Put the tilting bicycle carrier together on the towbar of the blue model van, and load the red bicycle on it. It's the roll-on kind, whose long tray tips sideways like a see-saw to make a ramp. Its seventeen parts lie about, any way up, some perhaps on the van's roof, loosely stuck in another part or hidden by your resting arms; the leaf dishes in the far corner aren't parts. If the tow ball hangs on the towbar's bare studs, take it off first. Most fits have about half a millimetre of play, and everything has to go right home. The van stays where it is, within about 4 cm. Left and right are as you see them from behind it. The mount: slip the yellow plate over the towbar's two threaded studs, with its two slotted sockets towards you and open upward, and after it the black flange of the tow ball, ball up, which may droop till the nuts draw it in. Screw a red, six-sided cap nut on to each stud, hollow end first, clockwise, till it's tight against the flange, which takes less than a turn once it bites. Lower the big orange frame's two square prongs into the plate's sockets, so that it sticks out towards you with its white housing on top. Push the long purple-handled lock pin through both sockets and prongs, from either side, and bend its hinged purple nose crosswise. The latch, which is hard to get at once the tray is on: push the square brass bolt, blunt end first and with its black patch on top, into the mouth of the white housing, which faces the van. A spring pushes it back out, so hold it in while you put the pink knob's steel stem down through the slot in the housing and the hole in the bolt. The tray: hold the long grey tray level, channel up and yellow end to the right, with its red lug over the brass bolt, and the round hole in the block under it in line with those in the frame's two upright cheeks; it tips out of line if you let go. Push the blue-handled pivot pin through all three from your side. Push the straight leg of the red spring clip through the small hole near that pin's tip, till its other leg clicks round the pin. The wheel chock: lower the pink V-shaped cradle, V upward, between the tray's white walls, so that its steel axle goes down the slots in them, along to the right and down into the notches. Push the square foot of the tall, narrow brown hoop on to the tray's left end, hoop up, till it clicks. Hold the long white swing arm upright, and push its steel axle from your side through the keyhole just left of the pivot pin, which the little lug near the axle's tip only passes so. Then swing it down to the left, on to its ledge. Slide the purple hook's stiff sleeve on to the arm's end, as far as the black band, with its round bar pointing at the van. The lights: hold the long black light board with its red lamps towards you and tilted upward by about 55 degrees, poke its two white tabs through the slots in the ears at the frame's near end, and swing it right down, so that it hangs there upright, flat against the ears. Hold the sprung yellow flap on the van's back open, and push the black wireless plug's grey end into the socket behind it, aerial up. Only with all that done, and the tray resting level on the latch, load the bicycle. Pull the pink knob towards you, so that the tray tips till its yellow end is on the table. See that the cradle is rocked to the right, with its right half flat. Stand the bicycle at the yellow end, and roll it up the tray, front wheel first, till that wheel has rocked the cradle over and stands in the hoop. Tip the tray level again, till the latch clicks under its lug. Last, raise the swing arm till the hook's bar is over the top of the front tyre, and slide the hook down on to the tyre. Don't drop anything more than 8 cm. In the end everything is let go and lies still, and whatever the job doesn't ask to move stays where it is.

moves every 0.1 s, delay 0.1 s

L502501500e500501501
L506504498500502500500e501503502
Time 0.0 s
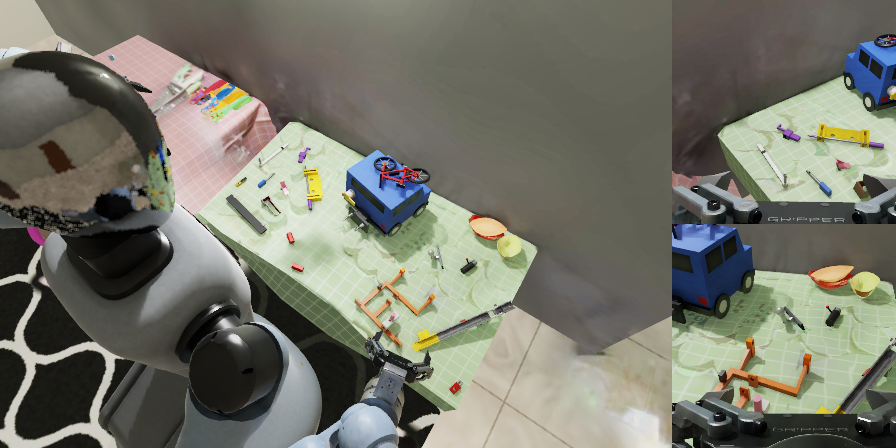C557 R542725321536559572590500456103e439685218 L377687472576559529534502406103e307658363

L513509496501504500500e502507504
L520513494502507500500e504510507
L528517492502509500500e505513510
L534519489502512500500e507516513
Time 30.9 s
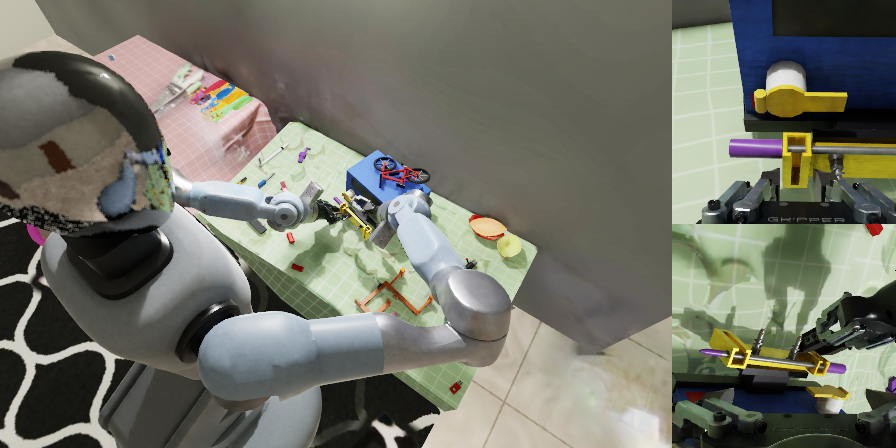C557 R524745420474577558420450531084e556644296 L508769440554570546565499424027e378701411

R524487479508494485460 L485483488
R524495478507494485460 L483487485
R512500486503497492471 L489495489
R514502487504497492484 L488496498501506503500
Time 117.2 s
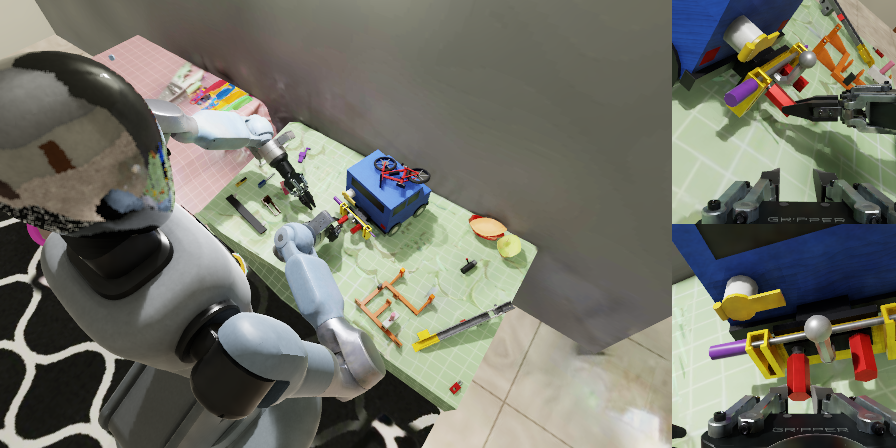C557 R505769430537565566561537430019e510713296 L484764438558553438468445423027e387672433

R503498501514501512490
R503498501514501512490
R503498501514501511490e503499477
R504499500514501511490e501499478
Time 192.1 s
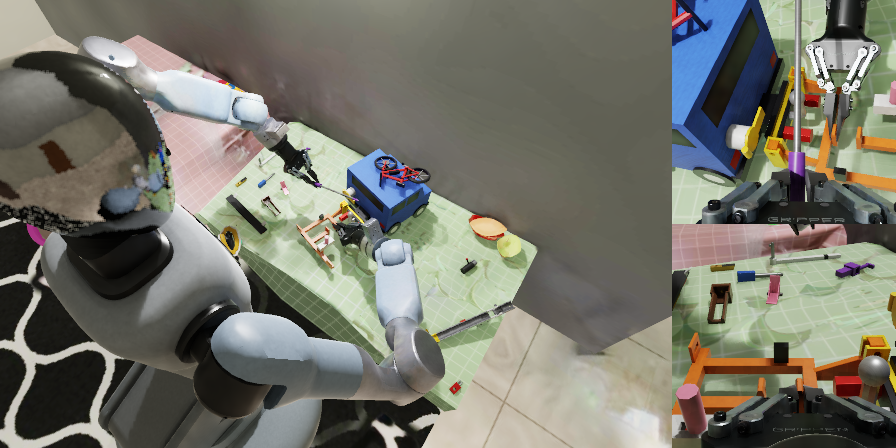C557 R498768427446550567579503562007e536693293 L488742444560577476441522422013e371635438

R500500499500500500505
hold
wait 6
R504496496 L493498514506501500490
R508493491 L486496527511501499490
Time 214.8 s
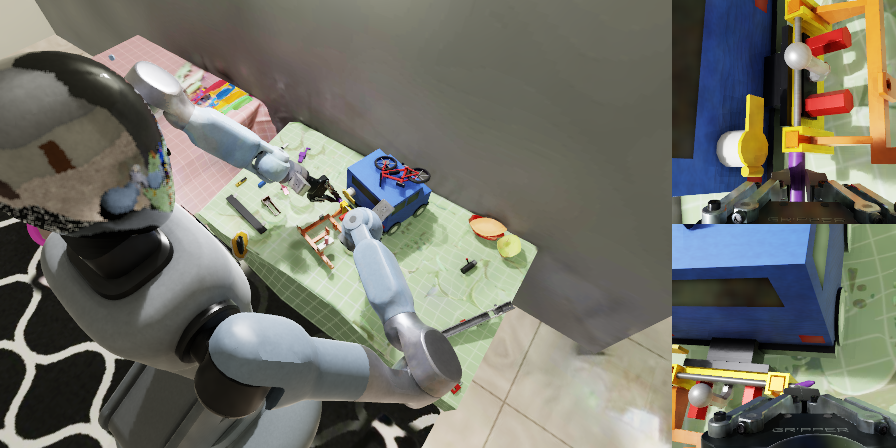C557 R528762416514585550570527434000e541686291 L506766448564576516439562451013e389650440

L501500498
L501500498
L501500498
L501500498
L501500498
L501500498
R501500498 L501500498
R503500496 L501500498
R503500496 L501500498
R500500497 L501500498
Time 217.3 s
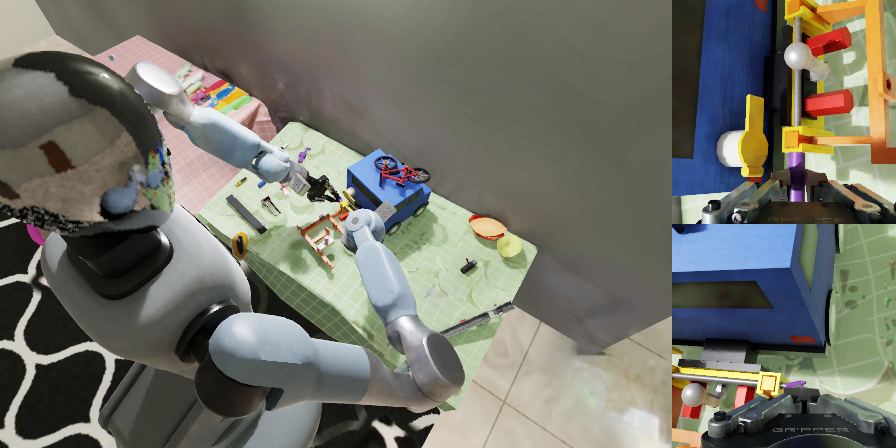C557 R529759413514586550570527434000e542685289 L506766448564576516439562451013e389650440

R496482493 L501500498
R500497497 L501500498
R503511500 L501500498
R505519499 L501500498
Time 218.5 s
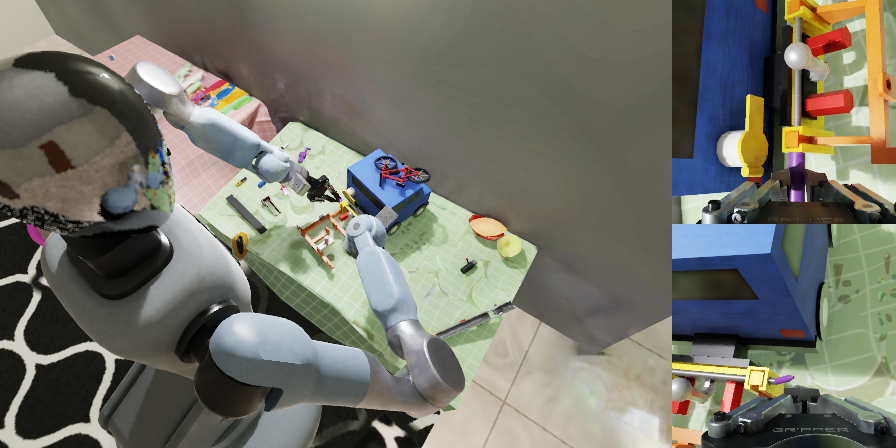C557 R530764413514585550570527434000e542686288 L506766448564576516439562451013e389650440

R502507503 L501500498
R502506503 L501500498
R502504501 L501500498
L501500498
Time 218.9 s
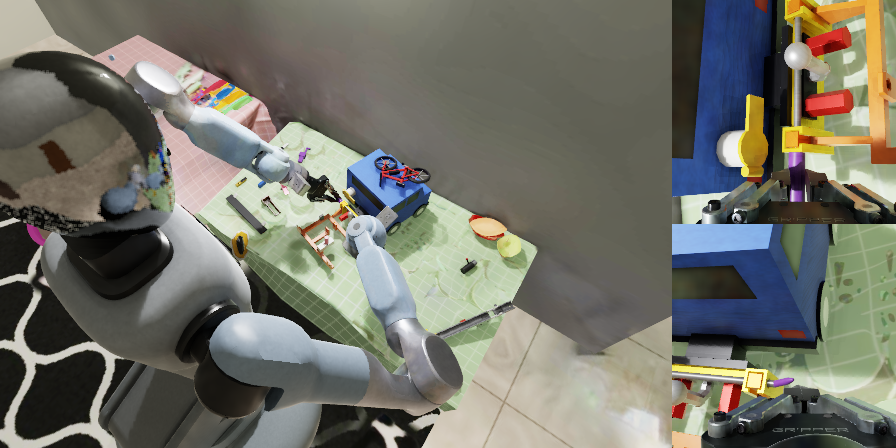C557 R530766413514585550570527434000e541687288 L506766448564576516439562451013e389650440

L501500498
L501500498
L501500498
L501500498
L501500498
L501500498
L501500498
L501500498
L501500498
L501500498
L501500498
R499496502 L501500498
R499493505 L501500498
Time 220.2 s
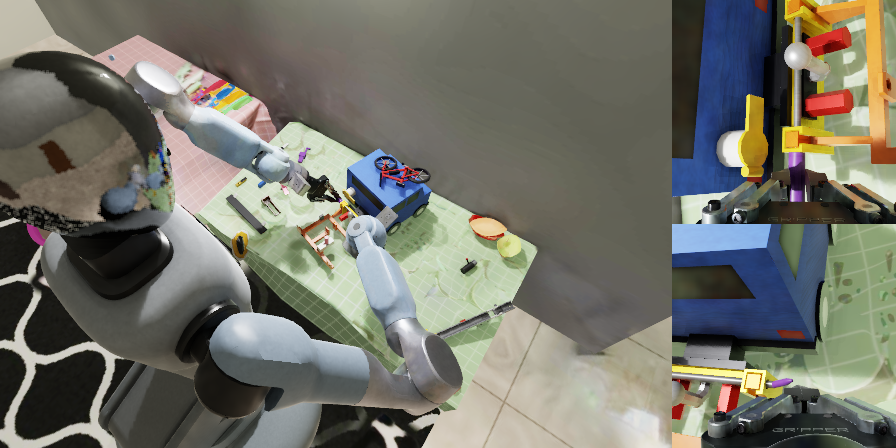C557 R530766414514585550570527434000e541687289 L506766448564576516439562451013e389650440

R499491506 L501500498
R500490507 L501500498
R499490508 L501500498
R498491509 L501500498
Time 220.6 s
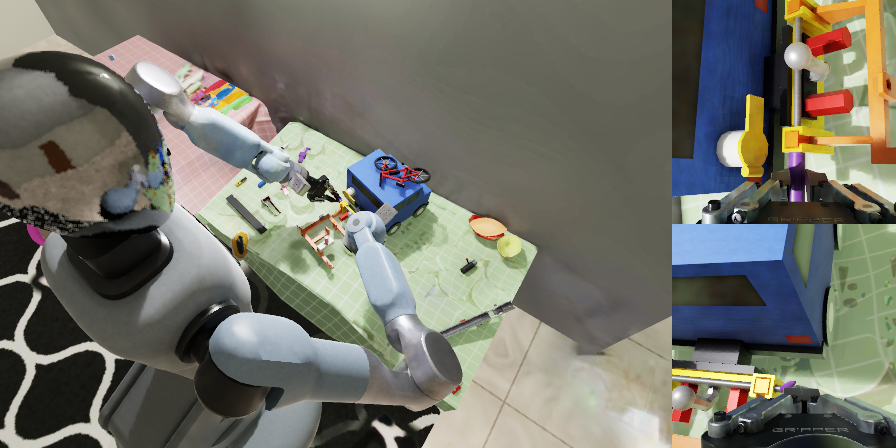C557 R530763416514585550570527434000e541687291 L506766448564576516439562451013e389650440

R499495506 L501500498
R500497502 L501500498
R501498501 L501500498
R501498501 L501500498
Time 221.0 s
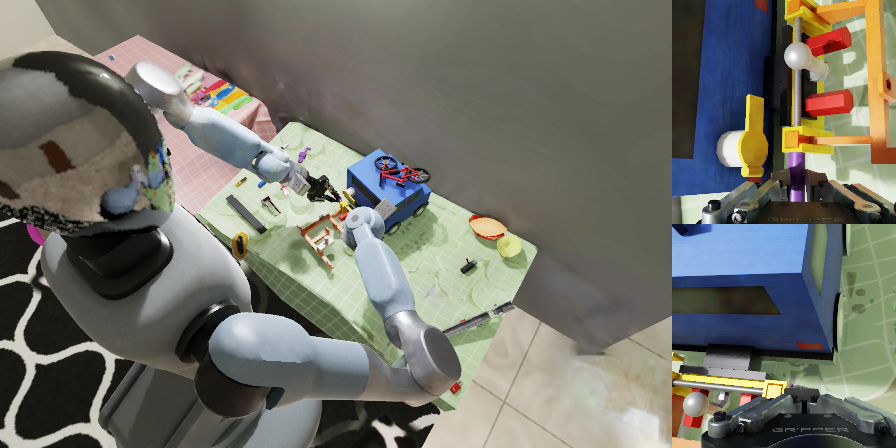C557 R529762417514585550570527434000e541686292 L506766448564576516439562451013e389650440

R501498501 L501500498
L501500498
L501500498
L501500498
L501500498
L501500498
L501500498
L501500498
L501500498
R502500498 L501500498
R503500496 L501500498
R503500495 L501500498
R500500497 L501500498
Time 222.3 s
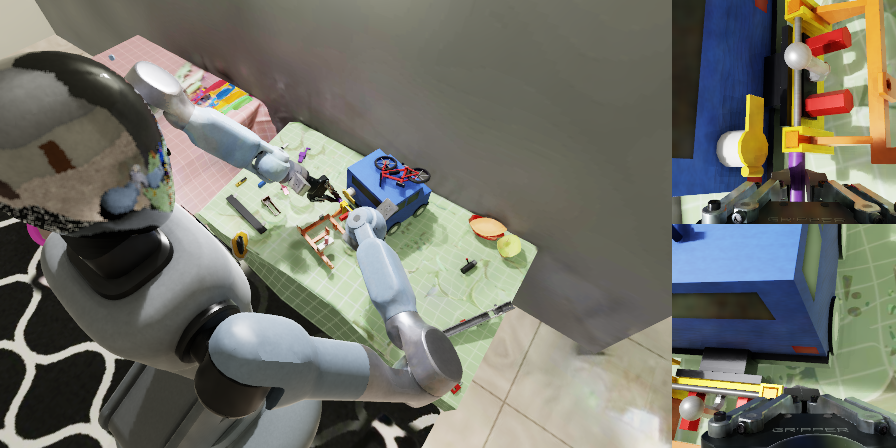C557 R531762416515585550570527434000e542686291 L506766448564576516439562451013e389650440

L501500498
R498500500 L501500498
L501500498
L501500498
L501500498
L501500498
L501500498
L501500498
L501500498
L501500498
L501500498
L501500498
L501500498500500500514
L501500498500500500510
L501500498500500500508
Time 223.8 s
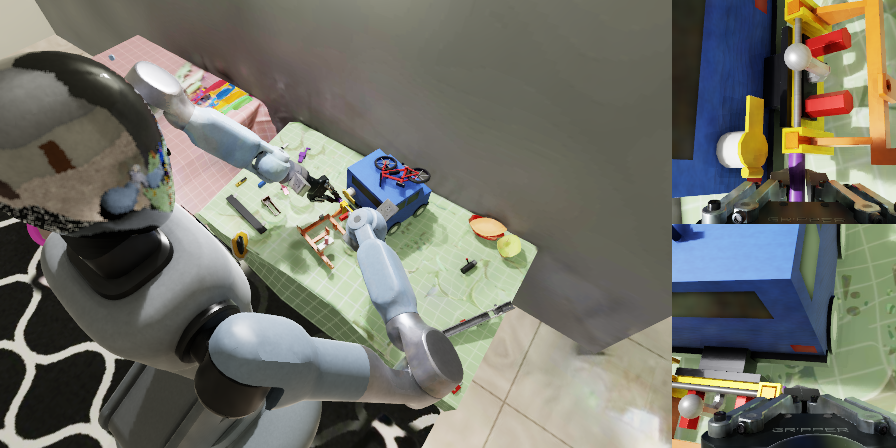C557 R531762416514585550570527434000e542686291 L507766446564575514438562451021e389650440

L497501505
L497501505
L498500505
L499500503
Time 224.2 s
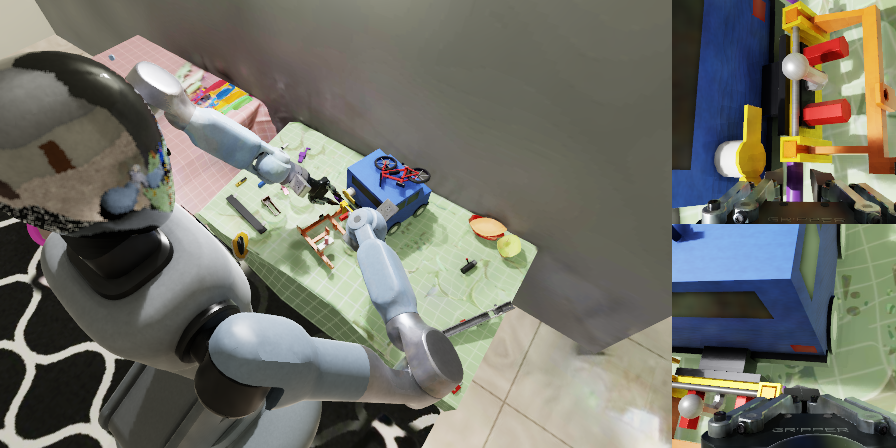C557 R531762416514585550570527434000e542686291 L506766447564576515438562451022e389650440

L499500502
hold
hold
hold
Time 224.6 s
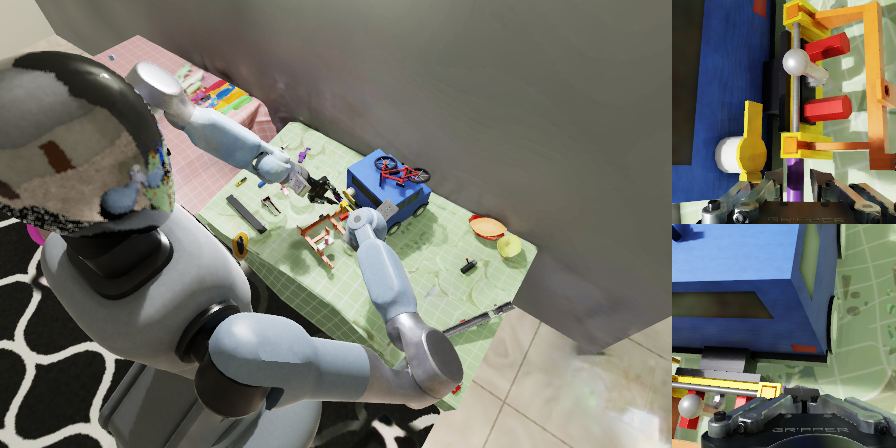C557 R531762416514585550570527434000e542686290 L506766447564576515439562451022e388649440

hold
R499494496500501500534 L495494499500500500510
R498487492500501500534 L491489498500500500510
R498484491501500500526 L489486496500501500507
R498483492501500499509 L489486494
R490479491501496496500 L484485498502505503500
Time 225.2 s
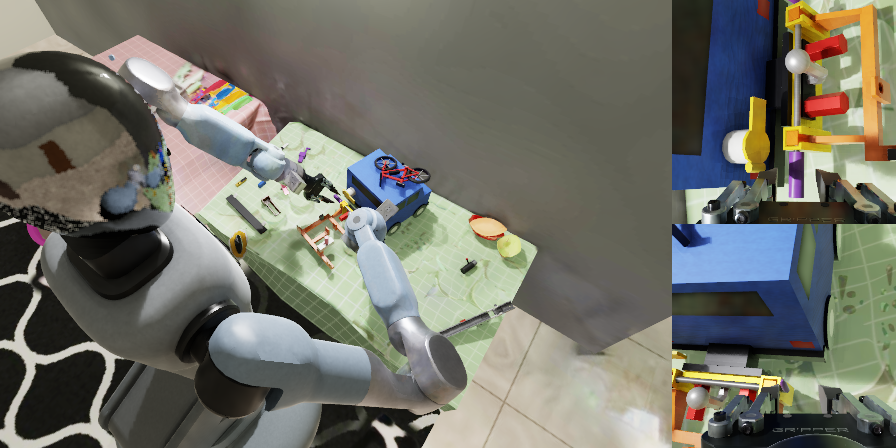C557 R529755412515585550570526434033e543684287 L501760447563576515437562452031e383645440

R480474491502492493500 L479484502504509505500
R476472490503491492500 L478481505505510506500
R483483494502495496500 L487489503503506504500
R480492494502495495500 L487492503503506503500
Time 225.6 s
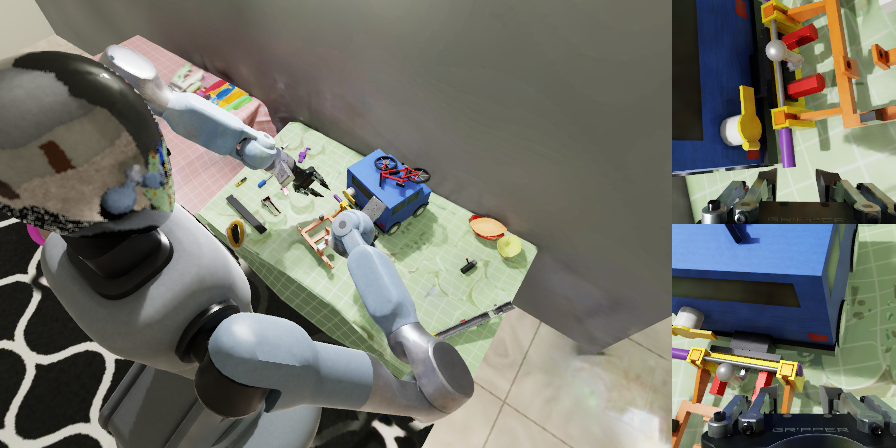C557 R522747409517582554578523441033e544683284 L494755449560579513430560461031e377639440

R473494491502493493500 L477496505504509505500
R462495487502491493500 L473494510505509506500
R476496492501494495500 L483495506503506504500e486495497
R474503492501494496500 L484496505503507503500e486497497
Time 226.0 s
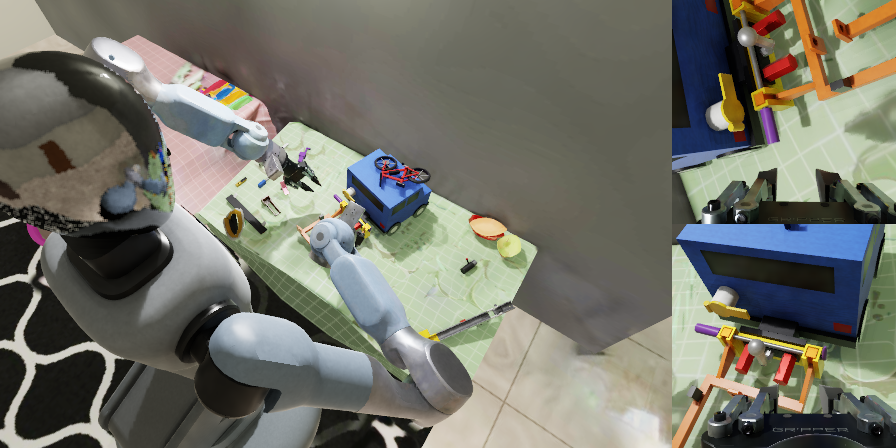C557 R512745405519579558585517450033e543684284 L485753452556582512422556473031e372635439

R470505493502493493500 L478497507504509505500
R461509489501492493500 L473497511504509506500
R474505493501494496500 L484497507503506503500
R480514496501494496500 L482499509504506504500
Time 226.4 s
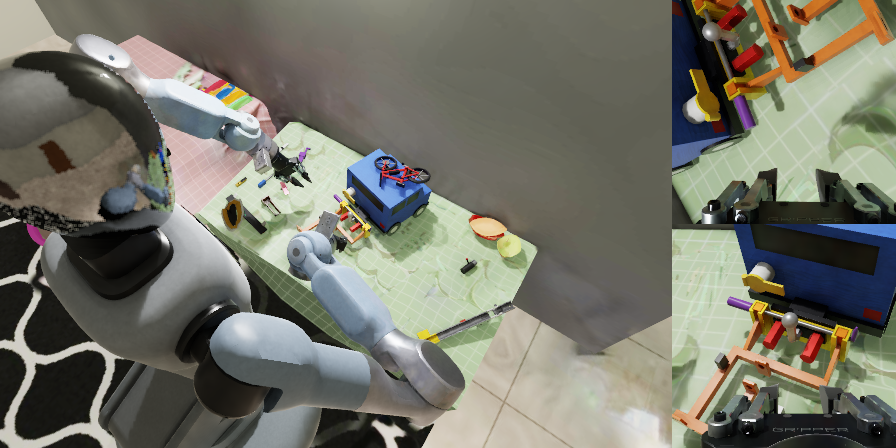C557 R500747403520576562590510458033e541687285 L477752455552585510416553485031e367632437

R481523499502493493500 L475500509504509506500
R475532496501491493500 L472499512505510506500
R487520497500495496500 L470499515506511507500
R498509498 L467500515506511508500
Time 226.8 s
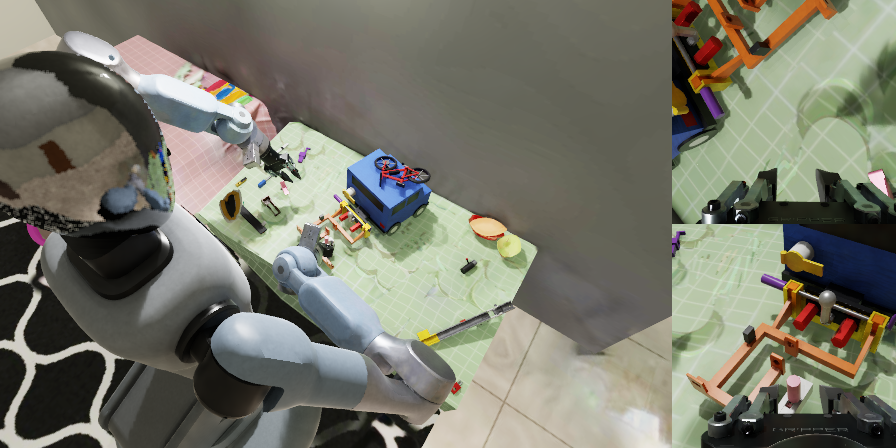C557 R493755402520572566595503468033e539690286 L466752459545589509411545502031e362630435

R502501501 L473500514505508506500e485501494
R502501500 L473501513505509506500e484503494
R502501500 L470502513505511506500
R502501500 L474501513504509505500
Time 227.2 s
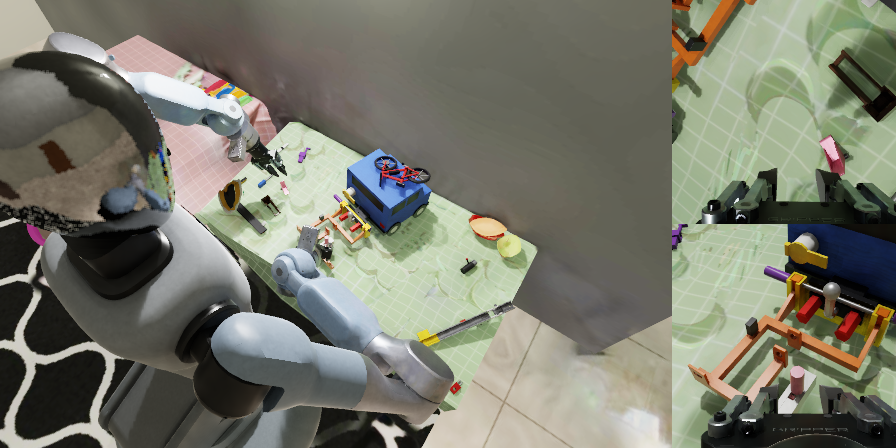C557 R493755402520572566595503468033e539690286 L453753465538592509409535521031e356629433

L474502514505509506500
L470503515506511507500
L474503512505509506500
L474504513505509506500
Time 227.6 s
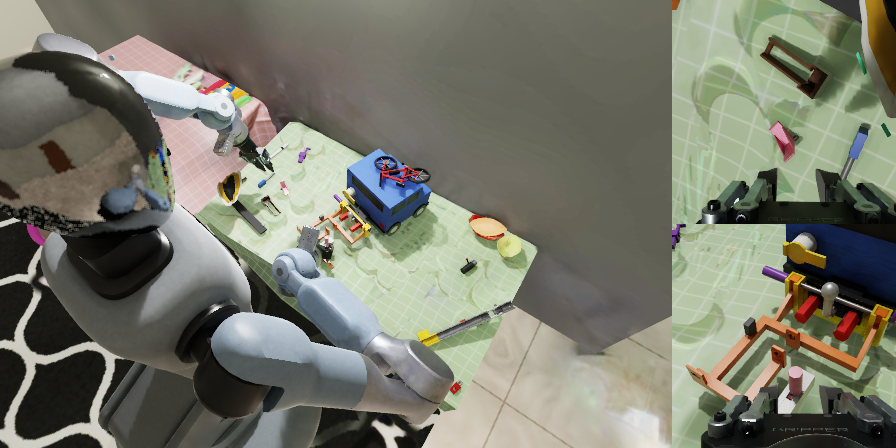C557 R493755402520572566594503467033e539690286 L443754470531594512410526534031e353629431

L471505514505511506500
L473506513504508505500
L474508513505508506500
L475508513505510507500
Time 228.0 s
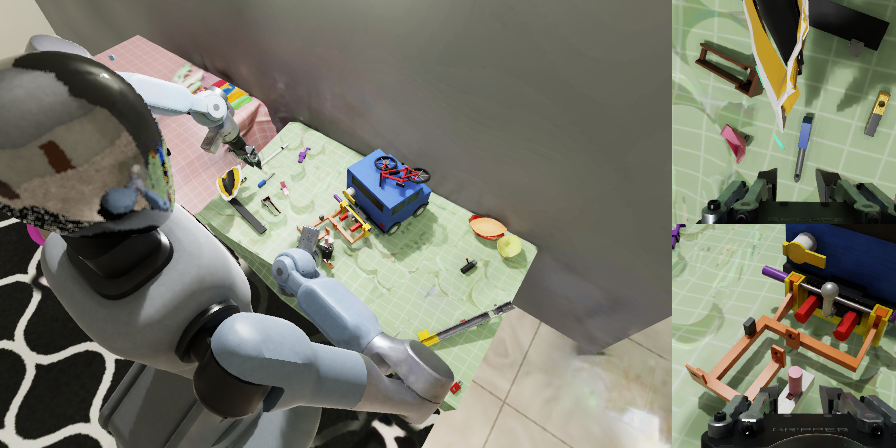C557 R493755402520572566595503467033e539690286 L432756476526596515414515549031e351629430

L476508511504509506500
L485505507502505503500
L489507505502504503500
L491509506503505503500
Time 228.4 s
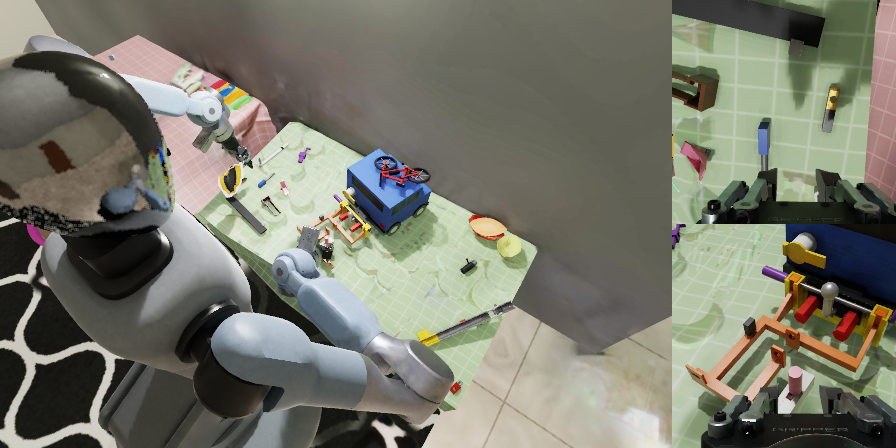C557 R493755402520572566595503467033e539690286 L425759479521596517419508558031e350629430

L492511503502504503500
L492509503501504503500
L494507503501504502500
L495506502501502502500
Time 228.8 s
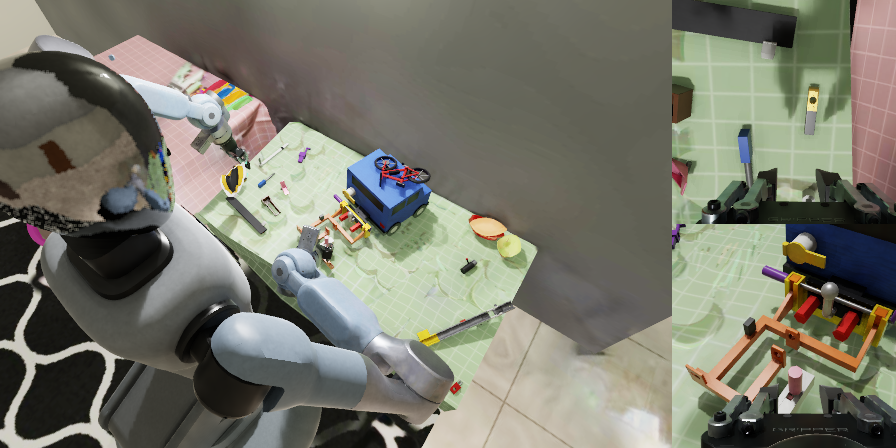C557 R493755402520572566595503467033e539690286 L422762481520596518422504563031e352629431

L495506501501502502500e508495504
L496505502502503502500e509494504
L495504503502503502500
L497504502
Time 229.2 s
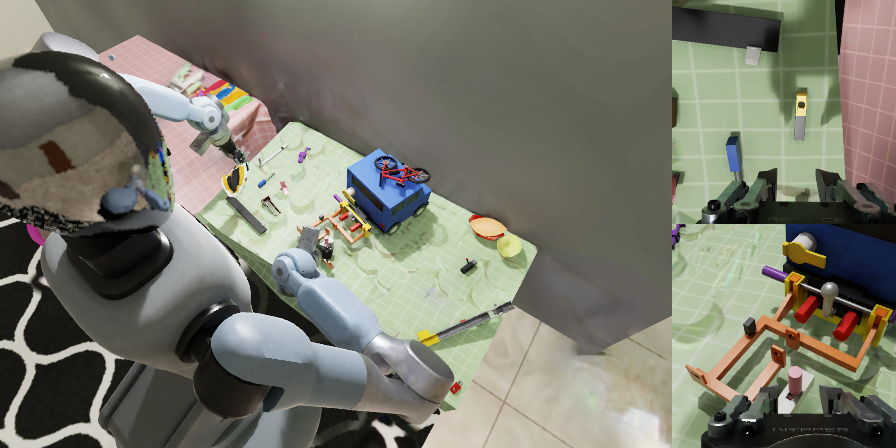C557 R493755402520572566595503467033e539690286 L421764482518596519424501565031e354628432

L498502501
hold
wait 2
R500503503500494499500
R500506506501489498500
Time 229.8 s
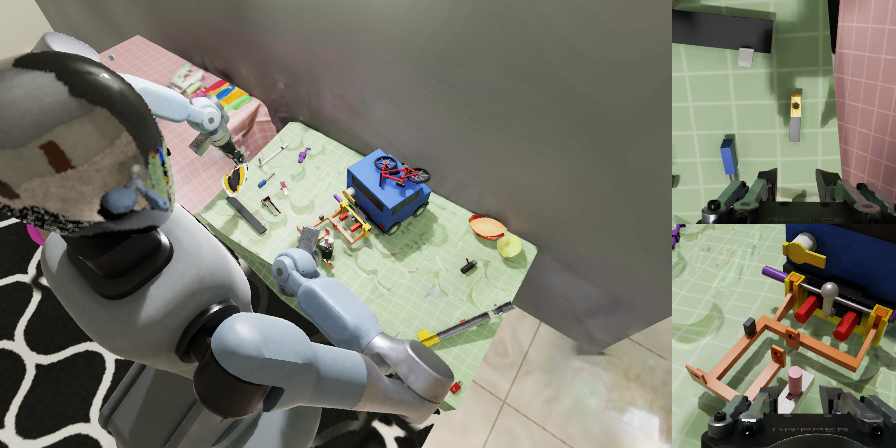C557 R492756403518572567596503471033e539690286 L420765482518596520424501565031e354628432

R505508506500493498500
R504509505
R501507506
R500504503
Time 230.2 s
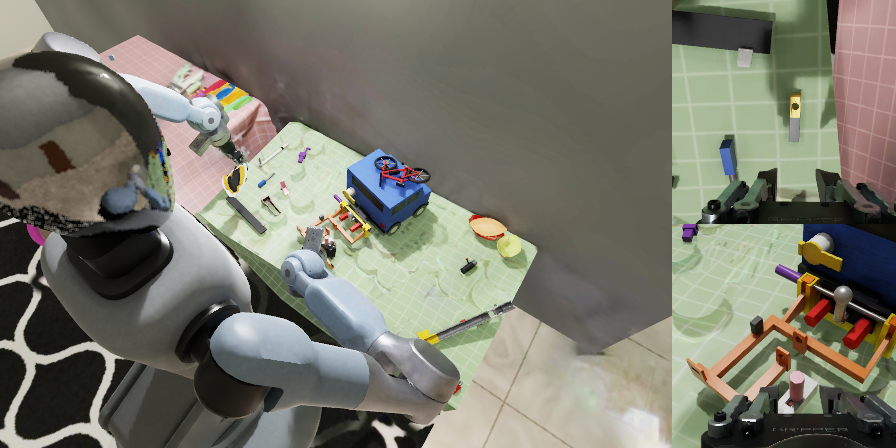C557 R494759406515572568597501477033e541688286 L420765482518596520424501565031e354628432

R500503503
R500503504
R500504505
R500504504
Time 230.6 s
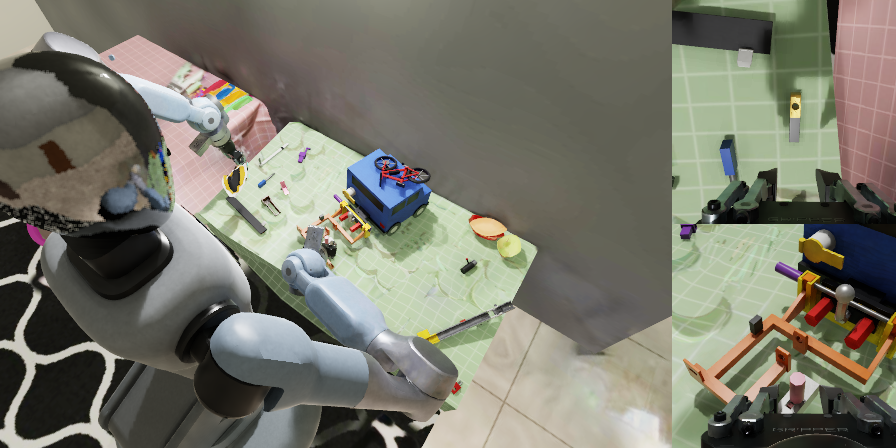C557 R494760407515572568597501477033e540688287 L420765482518596520424501565031e354628432

R500504504
R500503502
hold
hold
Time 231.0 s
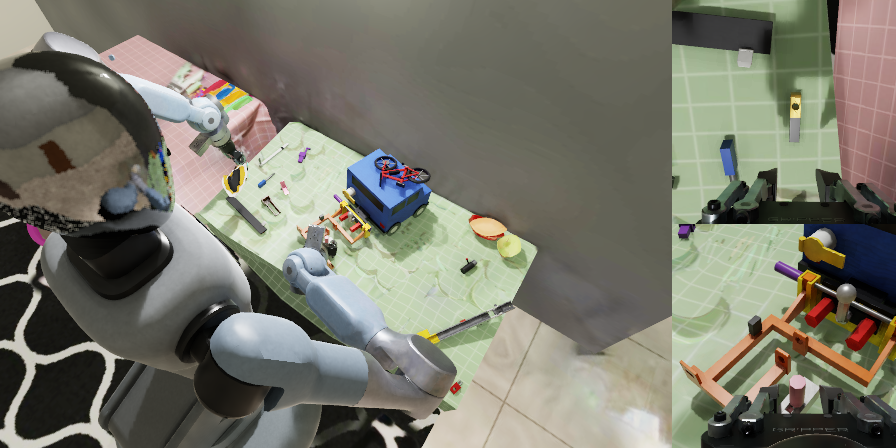C557 R495761408515572568597501477033e540688288 L420765482518596520424501565031e354628432

hold
R499500500500500500466
R499500500500500500466
R499500500500500500478
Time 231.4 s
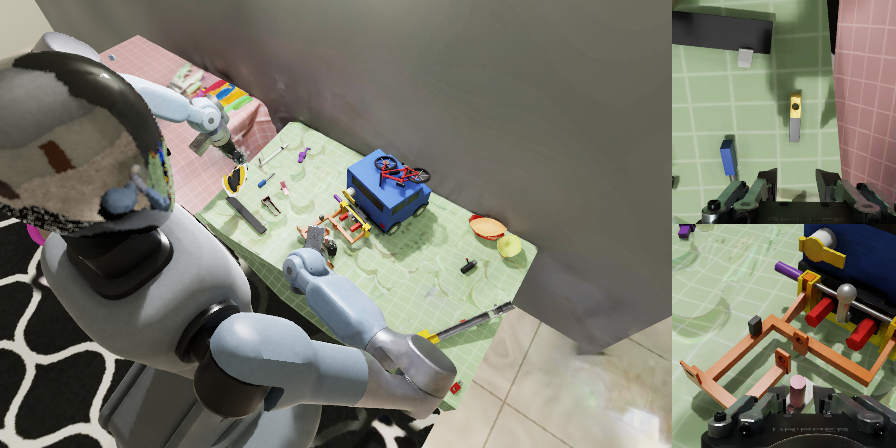C557 R494761408515572568597501477011e540688288 L420765482518596520424501565031e354628432

R500500500500500500489
R500500500500500500489
R500500500500500500489
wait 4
L497511496
L494519493
L492517493
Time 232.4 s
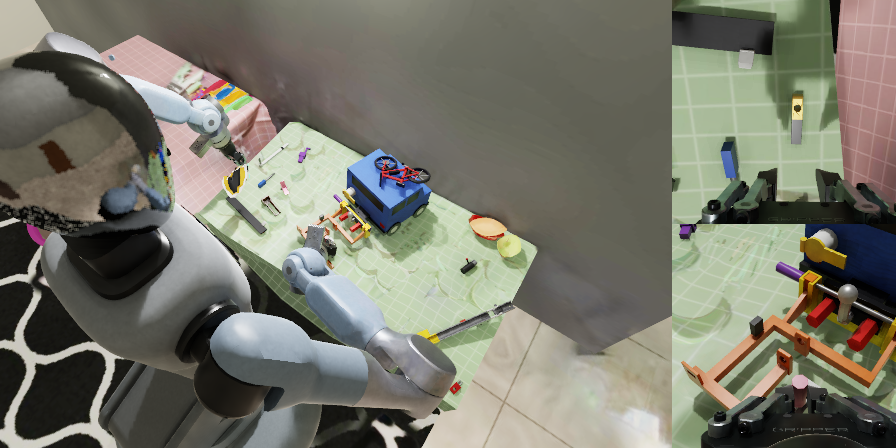C557 R494761408515572568597501477011e540689288 L420769480518596520425501566031e355629432

L494513496
L497513498500500501500
L497510498
L499508501
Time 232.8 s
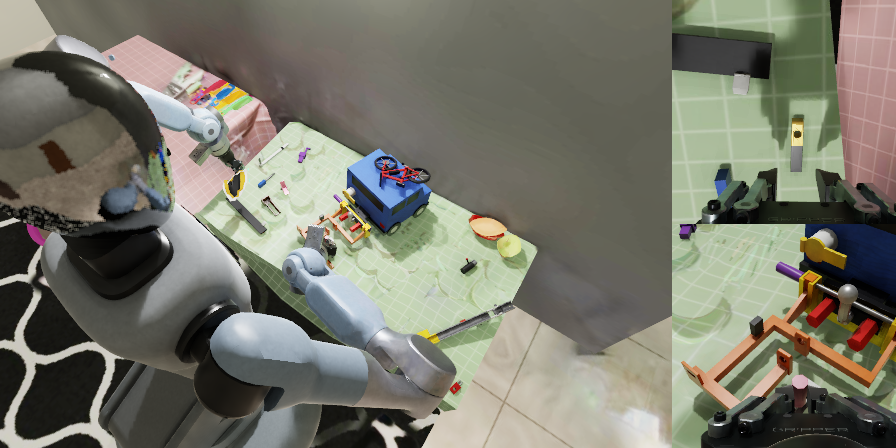C557 R494761408515572568597501477011e540689288 L418773479517597519425500566031e357631433

L501508503
L501508503
L501504502
L501503502
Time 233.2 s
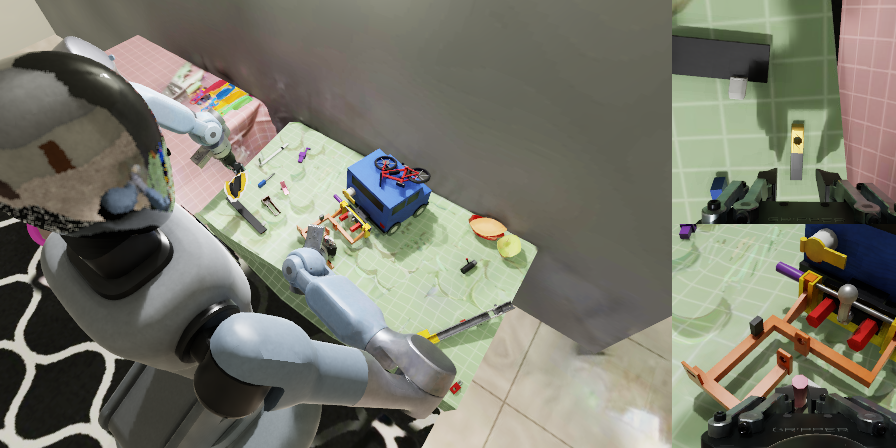C557 R494761408515572568597501477011e540689288 L418776479516597519425500566031e359632435

L502504503
L502506503
L501506503
L501504502
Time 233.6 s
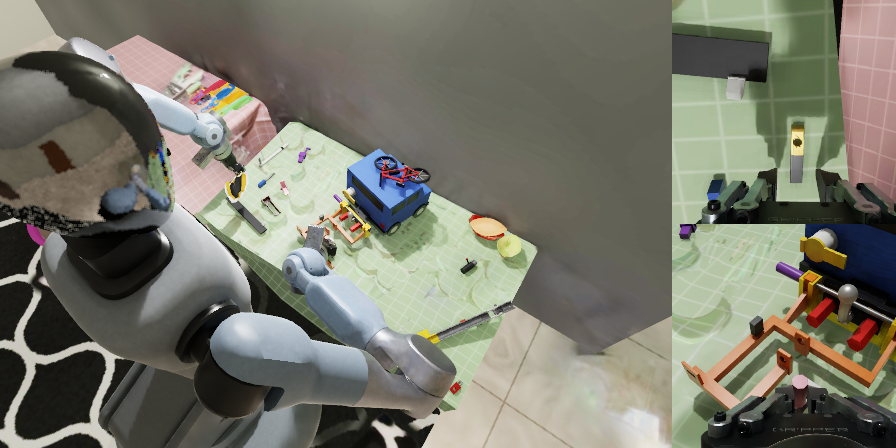C557 R494761408515572568597501477011e540689288 L418778480516597519425500566031e361633435

L501501502
hold
hold
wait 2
L500500500501500499469
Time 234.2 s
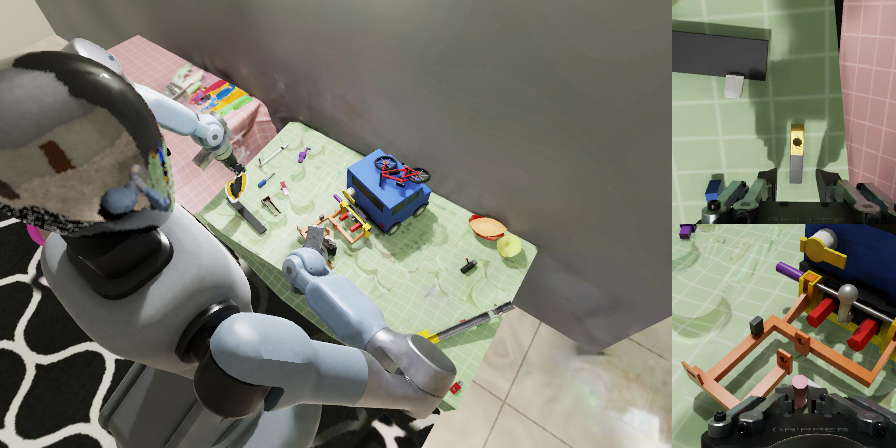C557 R494761408515572568597501477011e540689288 L419779480517597519425500566031e361633435

L500500500501500499469
L499501499500500500480
L499500500500500500492
L499500500500500500492
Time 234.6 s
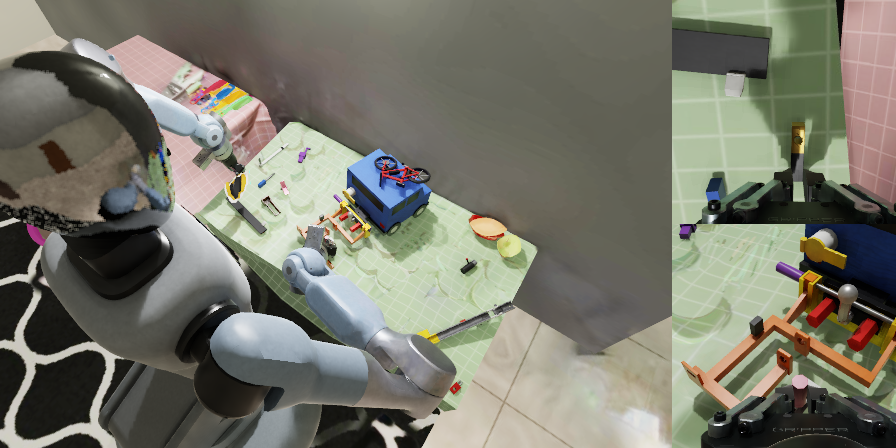C557 R494761408515572568597501477011e540688288 L419778480518596520425500566009e360632435

L499500500500500500492
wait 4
R500492500 L500490500
R500485500 L500480500
R500482501 L508472495
R501484501 L514469487
R500486501 L517471483
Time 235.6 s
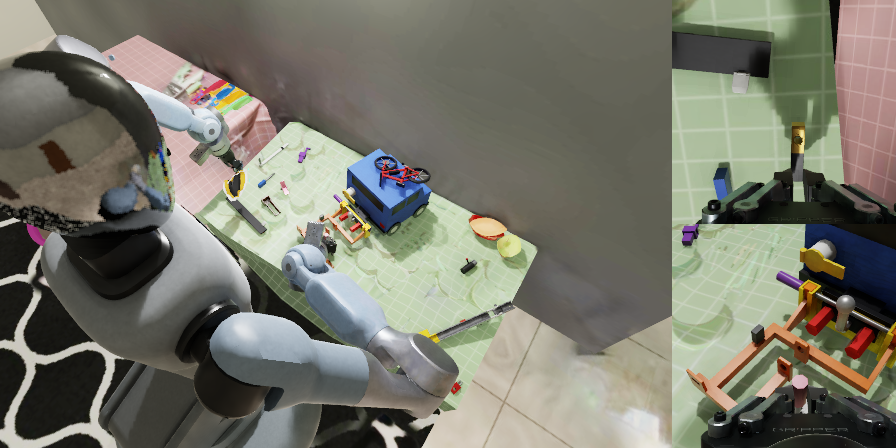C557 R494756408515572568597501477011e542687287 L419769478516597520424499565009e356630433

R501486497501498505490 L524477483
R501485494502495509490 L529482482
R506484493502495510490 L533483480
R502489497501497506490 L522489488
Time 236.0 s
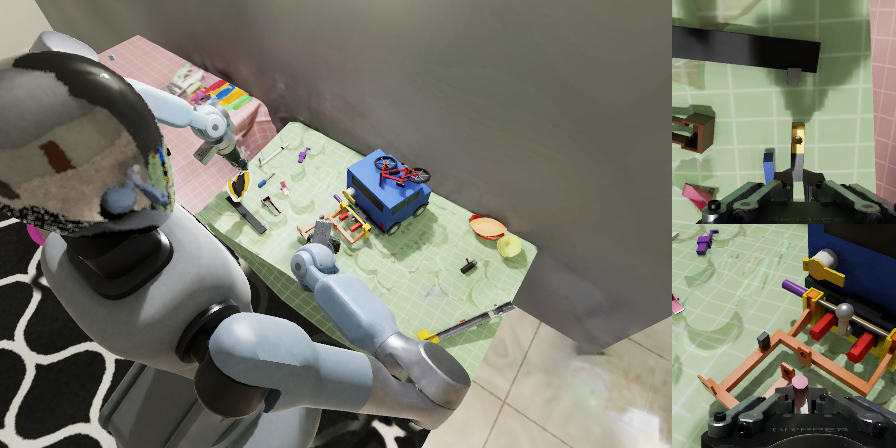C557 R495751405503572570598513483011e545681280 L429762469517597519424500565009e355627432

R506493495501497506490 L522490488500502499492
R505495491501495510490 L526490485500502500492
R514495489501495510490 L536487481
R509497494501497506490 L523491489
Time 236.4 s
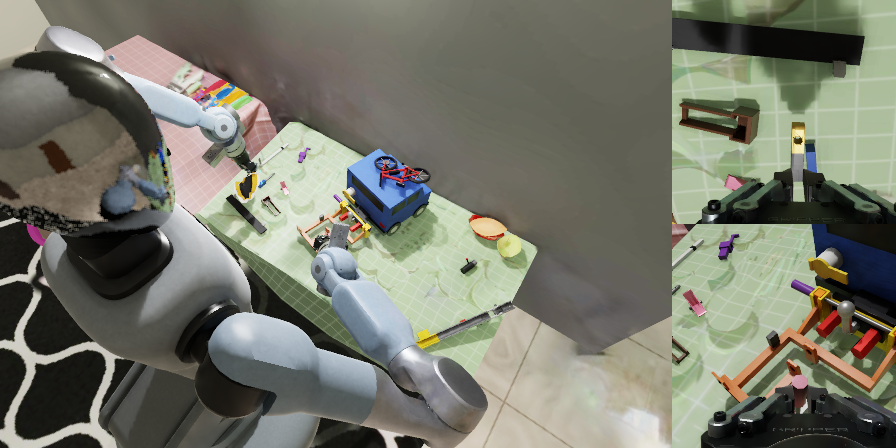C557 R496749402489570570596525490011e547675273 L437759464517597519425500567009e359625434

R511501494500498505490 L522493488500502500492
R508502492501495509490 L527493485499502501492
R517504490501496510490 L536490480499504500492
R514503494501498505490 L521494489e511501504
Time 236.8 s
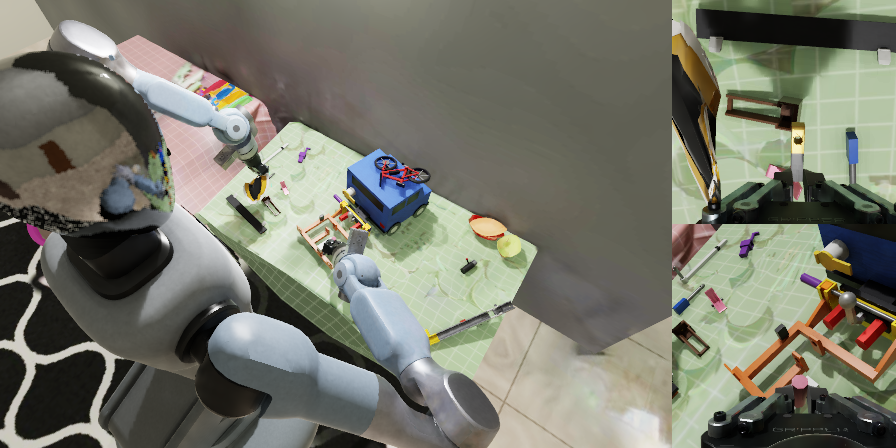C557 R500750398476567570593537496011e548670266 L448755458517597517428500569009e367624436

R512504495501498505490 L520496488e511502503
R508504493501495510490 L526496484500502500492
R517509491500496510490 L535493479500504499492
R514506495500498505490 L521495488
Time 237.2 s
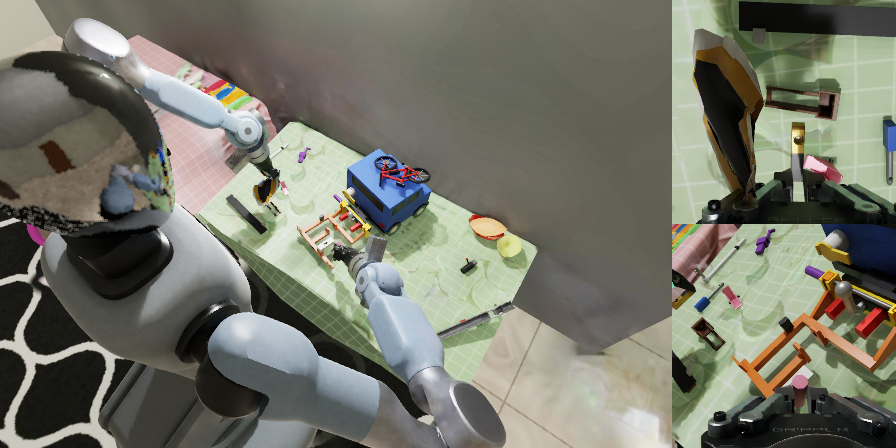C557 R503751396464562569588548503011e549668263 L458754452517597517430500571009e375624438

R511508494500498505490 L520496488499502500492
R508508493501495509490 L527496484
R514512491501495510490 L535495481500503500492
R512510495500498506490 L521497489
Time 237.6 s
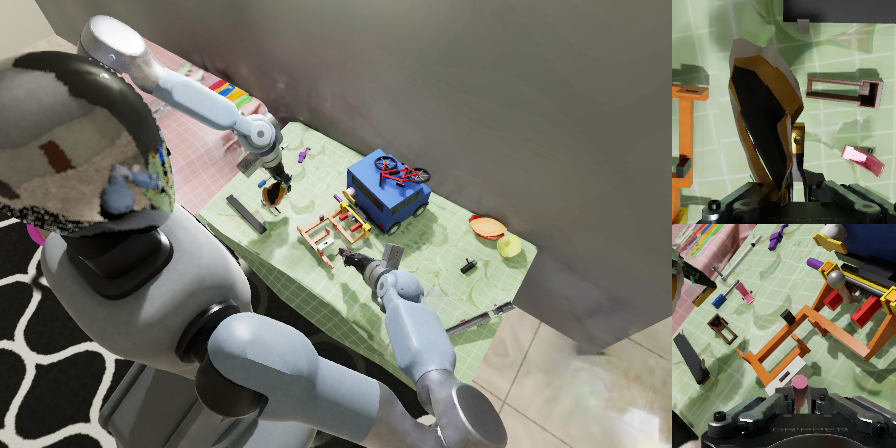C557 R505753393452556567581558510011e549668263 L467753446517597515431501573009e382623439

R511511496500498505490 L521497490e515506502
R505510494501495509490 L527498486500501500492e522507502
R512515492500496510490 L535497479499503500492
R510511495499498506490 L521498489
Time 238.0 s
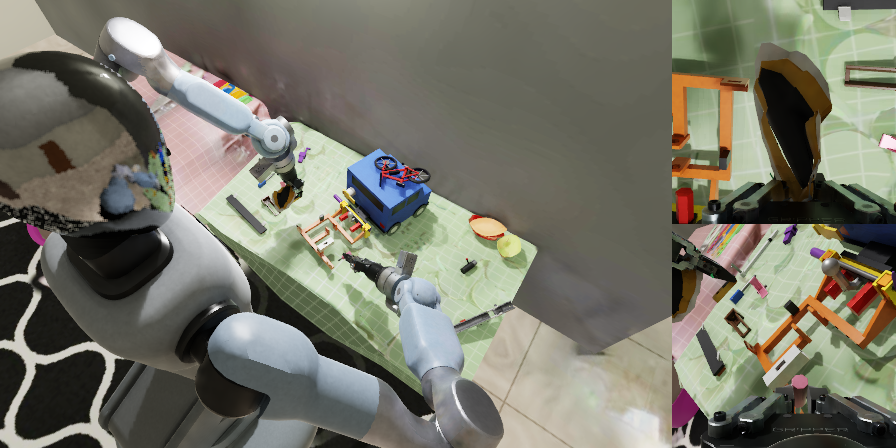C557 R508756391442549565573567515011e548670266 L476752440517598514433501574009e391625440

R509512497500498506490 L521498490500501500492
R504512497501495509490 L527499485500501500492
R509518495500495510490 L535498480500503500492
R509513497500498505490 L521499489e516507499
